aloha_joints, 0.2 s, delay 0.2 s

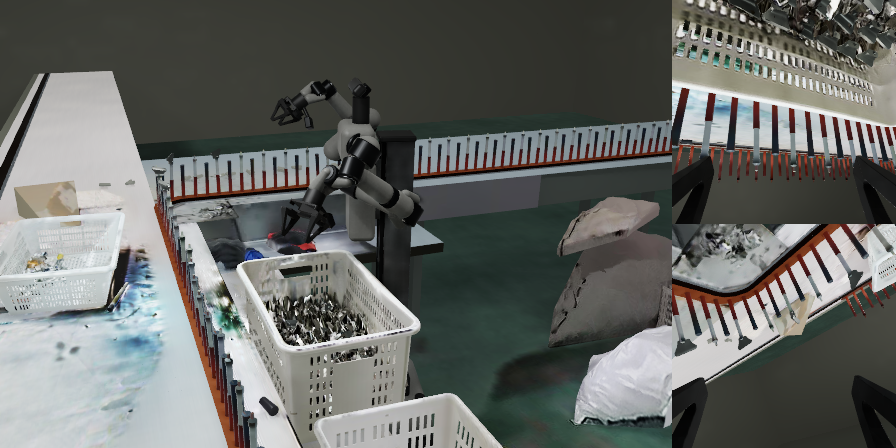R joints 44 71 127 -141 29 -39 -88, 321 -248 564, 78 0 -62, 30 88 37, 89. L joints 52 58 105 -117 -21 -77 -82, 265 549 400, 45 46 -76, -70 72 2, 89. Torso joints 640. Base. Camera 275 2209 1039, -7 -94 -34, -100 7 0
[0.902, 1.016, 1.832, -2.036, -0.358, -1.349, -1.433, 0.99, 0.768, 1.241, 2.214, -2.465, 0.500, -0.688, -1.544, 0.99, 0.640, 0.000, 0.000, 0.000]

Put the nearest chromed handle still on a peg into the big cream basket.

[0.901, 1.011, 1.828, -2.036, -0.356, -1.349, -1.435, 1.00, 0.768, 1.241, 2.214, -2.465, 0.500, -0.688, -1.544, 0.99, 0.640, 0.000, 0.000, 0.000]
